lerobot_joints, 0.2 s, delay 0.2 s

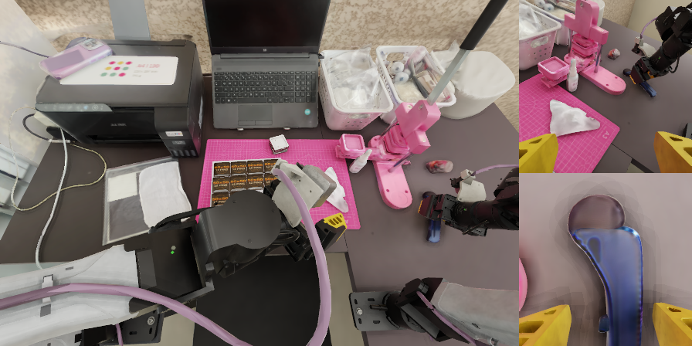R joints -46 87 38 -25 -8 -19, 209 -494 24, 30 -10 -95, -43 -90 -3, 53. L joints -70 83 50 16 -7 -15, 174 -110 235, 44 -85 -30, -83 -51 22, 65. Camera 56 0 562, 48 -3 -88, -3 -100 2
{"right_j1.pos": -46.0, "right_j2.pos": 86.7, "right_j3.pos": 38.2, "right_j4.pos": -25.2, "right_j5.pos": -8.1, "right_j6.pos": -19.5, "right_grip.pos": 56, "left_j1.pos": -70.2, "left_j2.pos": 83.1, "left_j3.pos": 49.7, "left_j4.pos": 16.0, "left_j5.pos": -7.3, "left_j6.pos": -15.3, "left_grip.pos": 68}

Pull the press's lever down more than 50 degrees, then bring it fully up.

{"right_j1.pos": -42.1, "right_j2.pos": 71.4, "right_j3.pos": 52.4, "right_j4.pos": -43.6, "right_j5.pos": -11.8, "right_j6.pos": -18.8, "right_grip.pos": 58, "left_j1.pos": -70.2, "left_j2.pos": 83.1, "left_j3.pos": 49.7, "left_j4.pos": 16.0, "left_j5.pos": -7.3, "left_j6.pos": -15.3, "left_grip.pos": 70}
